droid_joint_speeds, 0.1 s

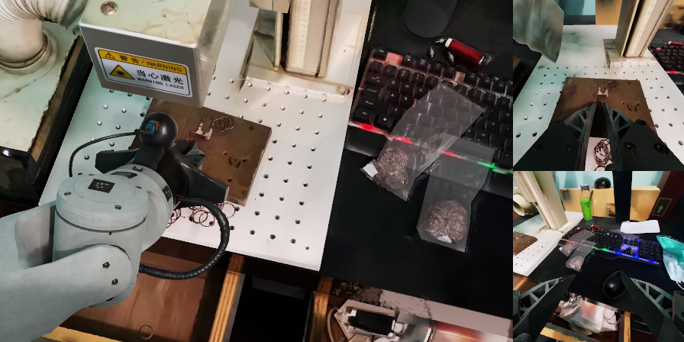R joints -119 -80 124 -133 -3 48 51, 355 -289 105, 77 25 -59, 28 -96 -5, 82. L joints 78 -43 -45 -118 -76 27 56, 450 153 33, 72 -5 -69, -5 -100 1, 17. Camera 107 -13 769, 41 9 -91, 23 -97 0

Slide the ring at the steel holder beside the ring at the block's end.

[0.00, 0.00, 0.00, 0.00, 0.00, 0.00, 0.00, 0.00, 0.05, 0.32, -0.07, 0.05, 0.07, -0.09, -0.51, 0.82]
